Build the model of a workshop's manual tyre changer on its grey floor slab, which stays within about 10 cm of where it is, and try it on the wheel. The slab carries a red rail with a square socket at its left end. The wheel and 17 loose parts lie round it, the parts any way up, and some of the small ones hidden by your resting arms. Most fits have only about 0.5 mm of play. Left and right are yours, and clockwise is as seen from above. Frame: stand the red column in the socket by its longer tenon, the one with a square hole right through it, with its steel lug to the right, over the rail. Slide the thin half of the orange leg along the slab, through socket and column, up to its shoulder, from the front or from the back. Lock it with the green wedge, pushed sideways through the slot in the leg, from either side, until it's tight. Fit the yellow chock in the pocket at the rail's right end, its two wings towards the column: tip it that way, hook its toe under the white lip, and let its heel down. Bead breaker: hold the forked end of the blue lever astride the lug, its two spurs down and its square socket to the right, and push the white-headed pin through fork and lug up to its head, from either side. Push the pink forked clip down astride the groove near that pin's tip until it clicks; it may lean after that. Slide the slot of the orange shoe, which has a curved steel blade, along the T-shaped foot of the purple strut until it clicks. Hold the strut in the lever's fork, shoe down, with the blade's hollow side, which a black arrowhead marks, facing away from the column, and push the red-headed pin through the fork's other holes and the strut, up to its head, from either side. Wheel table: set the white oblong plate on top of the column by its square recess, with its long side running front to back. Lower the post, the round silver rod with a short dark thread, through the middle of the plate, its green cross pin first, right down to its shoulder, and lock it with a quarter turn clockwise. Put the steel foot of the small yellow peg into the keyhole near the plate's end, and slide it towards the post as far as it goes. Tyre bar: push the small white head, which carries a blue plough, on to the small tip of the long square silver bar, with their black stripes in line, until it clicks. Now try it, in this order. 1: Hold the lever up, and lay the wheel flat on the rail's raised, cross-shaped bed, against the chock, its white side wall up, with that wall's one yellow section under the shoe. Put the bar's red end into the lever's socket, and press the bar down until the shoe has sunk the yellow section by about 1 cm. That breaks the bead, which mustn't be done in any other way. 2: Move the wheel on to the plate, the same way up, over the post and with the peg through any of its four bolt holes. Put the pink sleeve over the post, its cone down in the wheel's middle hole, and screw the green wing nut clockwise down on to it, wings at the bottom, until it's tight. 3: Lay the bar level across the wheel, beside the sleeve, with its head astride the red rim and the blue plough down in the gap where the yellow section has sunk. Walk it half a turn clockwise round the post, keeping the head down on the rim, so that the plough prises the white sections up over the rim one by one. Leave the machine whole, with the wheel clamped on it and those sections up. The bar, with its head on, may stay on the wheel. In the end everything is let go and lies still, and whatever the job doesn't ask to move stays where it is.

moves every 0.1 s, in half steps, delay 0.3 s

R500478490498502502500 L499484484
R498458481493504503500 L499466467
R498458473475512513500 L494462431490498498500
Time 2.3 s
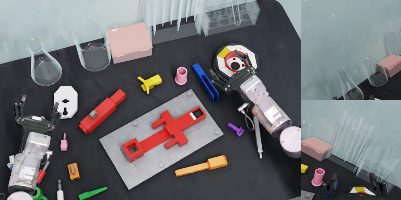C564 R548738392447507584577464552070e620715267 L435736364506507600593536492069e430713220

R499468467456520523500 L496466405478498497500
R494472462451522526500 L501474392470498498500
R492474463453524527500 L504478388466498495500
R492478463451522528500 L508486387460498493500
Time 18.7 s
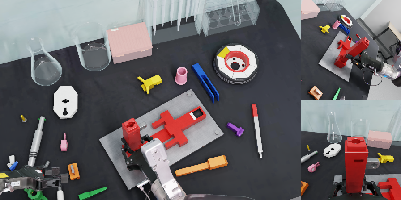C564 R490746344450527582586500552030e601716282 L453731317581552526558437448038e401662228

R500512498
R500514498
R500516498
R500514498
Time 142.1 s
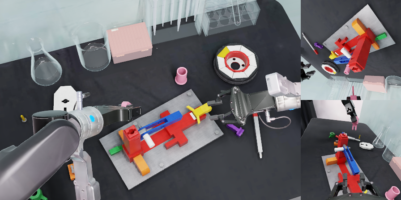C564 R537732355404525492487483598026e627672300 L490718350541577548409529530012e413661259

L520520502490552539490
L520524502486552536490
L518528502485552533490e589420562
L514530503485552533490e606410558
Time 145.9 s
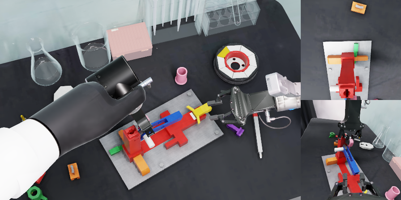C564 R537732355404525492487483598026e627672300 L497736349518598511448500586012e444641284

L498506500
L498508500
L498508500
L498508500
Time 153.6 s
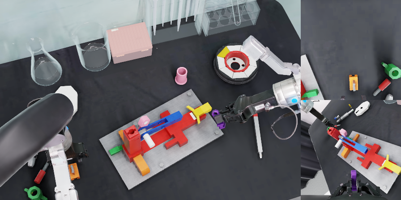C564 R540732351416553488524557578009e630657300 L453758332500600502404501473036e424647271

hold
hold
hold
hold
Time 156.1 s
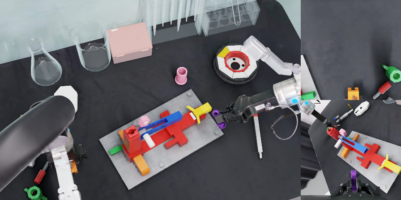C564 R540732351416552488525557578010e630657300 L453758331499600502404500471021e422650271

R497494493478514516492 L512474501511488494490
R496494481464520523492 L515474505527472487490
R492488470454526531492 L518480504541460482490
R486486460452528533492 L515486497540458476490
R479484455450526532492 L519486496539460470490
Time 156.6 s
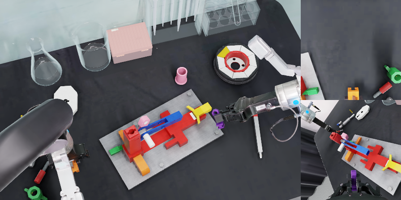C564 R539730350409541490524571566010e632659298 L455754332503599512408508461021e418650265

R469480454450524532492 L515490495536460467490
R461480453450524532492 L516492491532460464490
R444478449450524532492 L513492495531460462490
R429476448449524530492e510538482 L514494493529462459490
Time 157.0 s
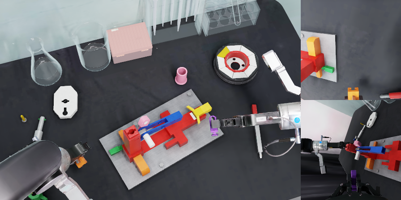C564 R534725343401515500514594532010e635664294 L458751333514589544428539442021e408653250

R406474451456518523492e501552484 L513496495528462457490
R393472456466514517492 L514496493526464455490
R381472466483502504492 L514496493523466452490
R375476483493500494492e460600487 L512498492521468451490
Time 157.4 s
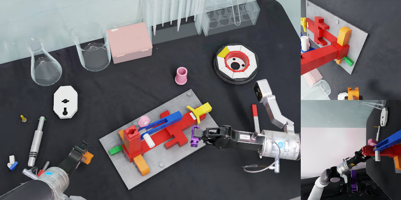C564 R521721335401498517497600496010e636673291 L461748334522569569463571440021e403660239

R372474495509492486492 L511498494519470449490
R376482506522486476492 L511500494518472447490e507550479
R381484521535480469492 L511500496518474447490e509552486
R386488526543478462492e397516562 L513502495516474446490
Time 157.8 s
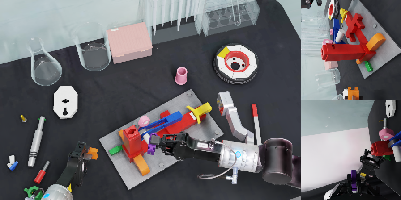C564 R496718331401505515504600491009e629687291 L464745334525546585507587451021e403668233

R419488523535482469492e420512540 L517500496514476444490
R450482516527486479492 L519496496515478442490
R479494510515494489492 L519496498515480442490
R491492502 L519496498515482442490
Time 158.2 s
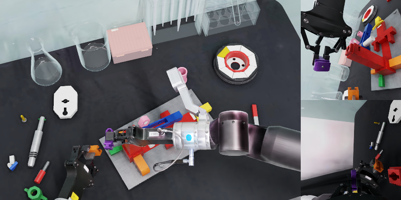C564 R475718334404528505528594518010e614690301 L467742334523524594550580468021e405678231

Re496518491 L519494498513484441490
Re496522489 L521494498513486439490
L521492498515486440490e535560497
L521492498513488439490e540560494
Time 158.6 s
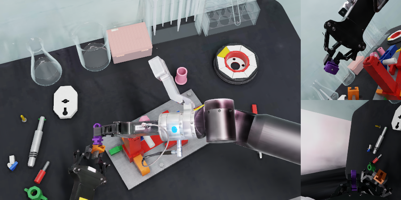C564 R473717336406532505533591525010e609690303 L470739334515504599584553485021e410688232

L519490498514490437490
L519486498516492438490
Re494522489 L519484498517496440490
Re494524489 L517480498519500441490
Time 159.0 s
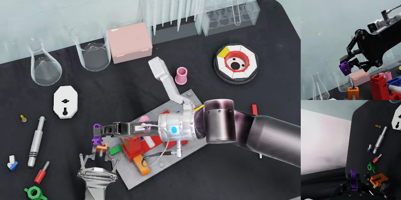C564 R473717336405532505532592524010e609693302 L474736334505488599599511496021e417699233

L510472494513502458490e522526484
L506466491507502477490e505510477
L497478493503500488490
L498494498
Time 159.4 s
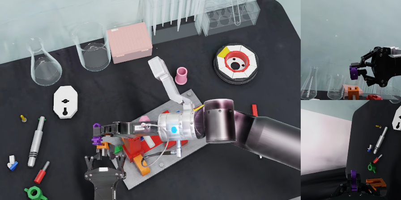C564 R473717336405532505532592524010e608695301 L477731334498475597596472495021e423705233

hold
hold
hold
hold
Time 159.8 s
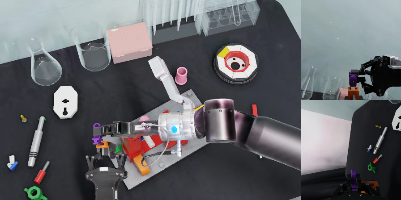C564 R473717336405532505532591525010e608695301 L477728333496475597594467495021e423706231

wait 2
L498500498498500502490
L498498498
L498496498
L498496498
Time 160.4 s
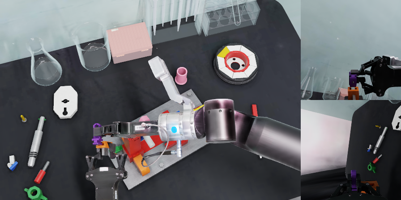C564 R473717336405532505532591525010e608695301 L477728333496475597594467495021e423706231

L496496499
L496496499e499502485
L498496500e501504484
L498498498
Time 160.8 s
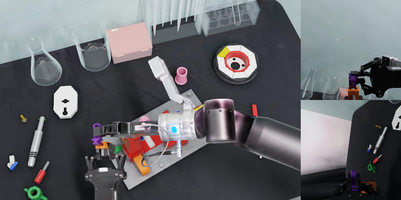C564 R473717336405532505532591525010e608695301 L476727332497475597594467495021e423706230

L498498498
L497494497
L497490497
L497488497
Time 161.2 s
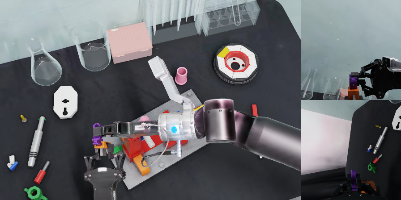C564 R473717336405532505532591525010e608695301 L476726332496475597594467495021e422706228

L497488497
L497488497
L496486499
R501502504 L500500500
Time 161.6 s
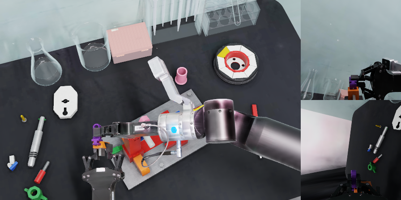C564 R473717336405532505532592525010e608695301 L475725331497476597594468495021e421705228

R501502504 L500500500
hold
hold
hold
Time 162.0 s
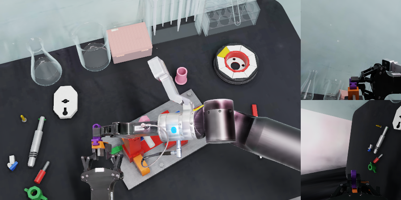C564 R473717336405532505532592525010e608695301 L475724331497475597595468495021e420704227

L498494498
L497490497
L497488497
L497488497
L497488497
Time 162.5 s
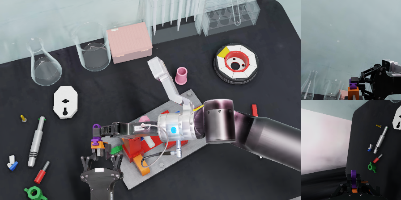C564 R473717335405532504532592525010e608695301 L475723330497476597595468495021e420704227

L498490498
L498492500
L498492500
L498494500
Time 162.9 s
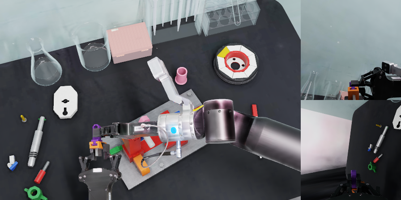C564 R472717335405532504532592525010e608695301 L474721330496476597594468495021e419703226

L500494500
L500494500e501502488
L498494500e501502488
L498496498
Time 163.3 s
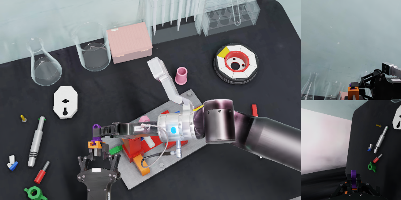C564 R473717335405532504532592524010e608695301 L474720330496476597594468495021e419702226

hold
R503502503
R503502503
R503502503
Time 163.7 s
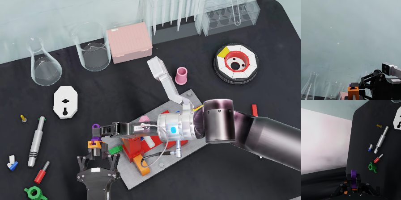C564 R472717335405532504532592525010e608695301 L473720330496476597594468495021e419703225

R503502503
R503502503
R502502502
R502502502
R503502503
R503502503500500498514
R502504502500500498509
R502502502500500500506
R497498495
R499500496
R499500496
R507496495
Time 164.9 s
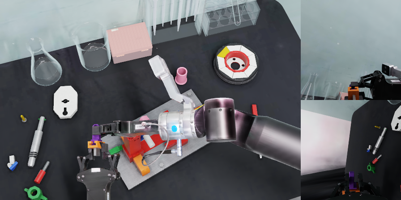C564 R473717336405532505532591525018e608695301 L473719329497476597594468495021e419703225

R515494495
R521492496
R519494496
R517494498e511510488
R515494497e507514485
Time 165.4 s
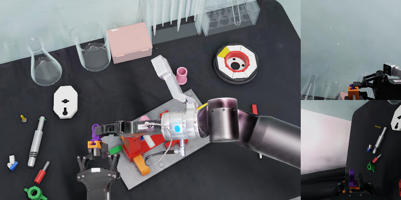C564 R475716336405532505532591525018e610695300 L473719329497476597594468495021e419703225

R513494499
R513494499
R515494499
R509498498
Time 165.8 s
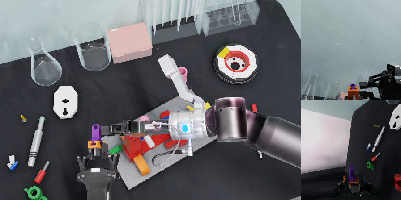C564 R478715336405532505532591525018e612696298 L473719329497476597594468495021e419703225

Re499508494
R499498496
R499498496
R498498498
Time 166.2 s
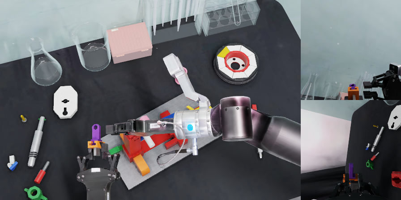C564 R481715336405532505532591525018e614695297 L473719329497476597594468495021e419703225

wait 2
R526498502 L480494500501500506490
R552496507502500498500 L457488499504500511490
R588516519503500495500 L446484511513502534490
R608532523503498495500 L448484523519504553490
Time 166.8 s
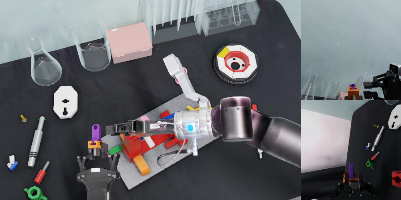C564 R481714335405532504532591525018e615696296 L473719329497475597595468495021e418702224

R618548532504500493500e562484458 L457492536520502560490
R618552532504500493500e554486458 L474494544522500558490
R616552531503500495500 L494500548522500558490
R616554531504500493500 L505504552520502558490
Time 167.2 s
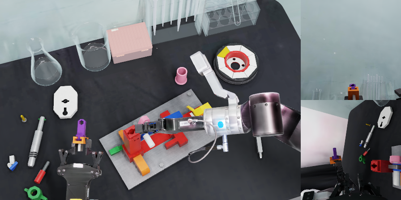C564 R498718338406534503533590528018e626691292 L464716332507466594599496491021e414697224

R616554531504500491500 L521508556521502556490
R616554531504500491500 L529508557523502556490e528524541
R595544527504500493500 L544512561523502556490e533524546
R573538520504500493500 L548516564521500556490
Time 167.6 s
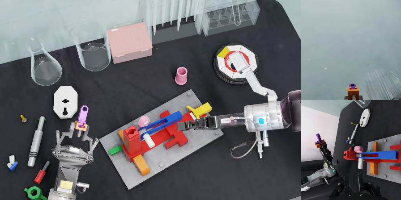C564 R524729344408538502537587532018e635687285 L465717342529458586589544492021e416698231

R521512515499508504515 L562518563521500556490
R480490516493516513515 L568520562523502556490
R441472516489516520510 L576522557523504554490
R422462522489518522500 L576520555523502556490
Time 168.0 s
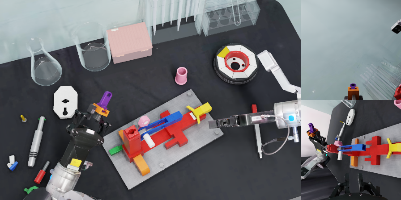C564 R538735349408540505539586533023e638686283 L476720354548462579562578500021e423701242

R413460524491518523500 L557514537517502545490
R411462524491516521500 L536506522513502534490
R409470523492514517500 L516504512506500518490
R405476522495512515500 L507500506
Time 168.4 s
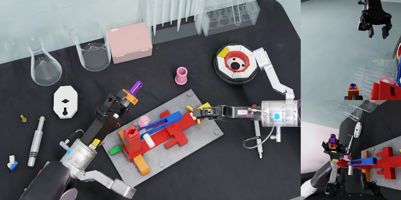C564 R524728354405527516530593522033e633691284 L490725364563471572529595513022e429701252

R422486520498506510500
R440496514
R469500512
R489498504e488512499
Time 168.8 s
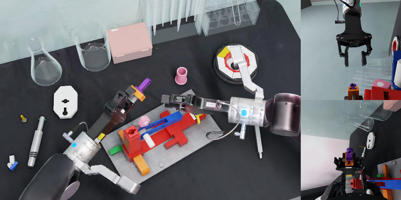C564 R506724358404518522522596516033e625698287 L492725365565474571521597515022e429700255

Re497508495
hold
hold
hold
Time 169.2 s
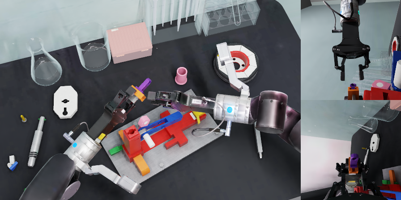C564 R503724360404518522522596516033e621700289 L492726365565474572521597515022e429700255

R489504504
R480506506498502502500
R478504507
R482502506500502500500
R487500505500504500500
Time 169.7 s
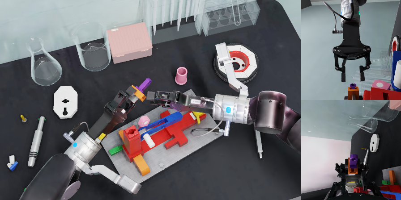C564 R501725360404518523521597515033e619701289 L492726365565474572521597515022e429700255

R487500503
R485502503
R485504505
R490500506
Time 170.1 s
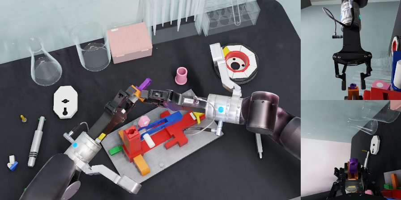C564 R498725361405518524521597514033e617702290 L492726365565474572521597515022e429700255

R495498503500500500468
R500500502500500500468
R500500500500500500480
R500500500500500500480
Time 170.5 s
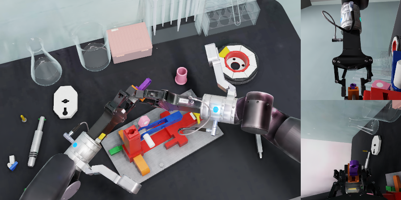C564 R496726362405517524521597514021e615703290 L492726365565475572521597515022e429700255

R500500500500500500480
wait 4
L500500500500500500514
L500500500500500500509
L500500500500500500507
hold
hold
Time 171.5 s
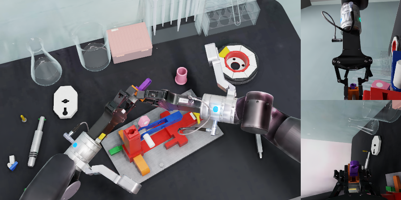C564 R496726362405517524521597514022e615703291 L492726365565475572521597515030e429700255

hold
L493502492
L488504487
L481510482
L482512480
L486512481
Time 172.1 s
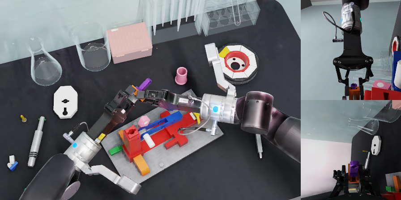C564 R496726362405517524521597514022e615703291 L491725364565474572521596516030e429700254

L493508486
L494508489
L493508486
L491508484
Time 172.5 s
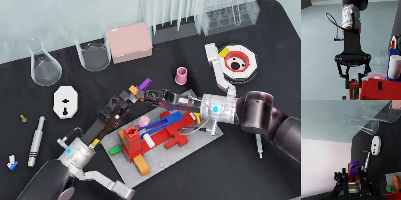C564 R496726362405517524521597514022e615703291 L488727362565474572521596516030e427700252

L491508486
L491508486
L494508490
L499506494
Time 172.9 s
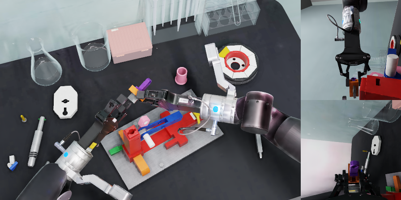C564 R496726362405517524521597514022e615703291 L486727360565474572521596516030e426700250

L501504496
L501506496
L501506496
L501506496
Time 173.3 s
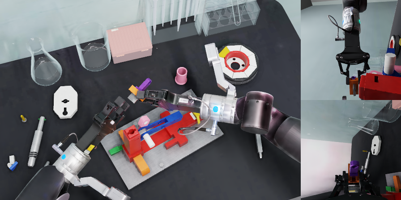C564 R496726362405517524521597514022e615703291 L486727359565474572521596516030e425700250

hold
hold
hold
hold
R524502493500498498490 L484482488
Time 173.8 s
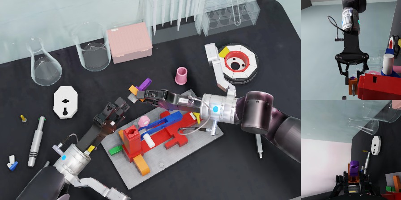C564 R496726362405517524521597514022e616702290 L486728358565474572521597515030e423698248

R548506486503496497490 L470462477
R582516481506492491490 L450434469490482500500
R600524473507486485490 L438414464480464498500
R610528473508486481490 L432416453473458492500
R608528472508486481490 L432432453468454489500
R607528470509484479490 L438458454464456486500
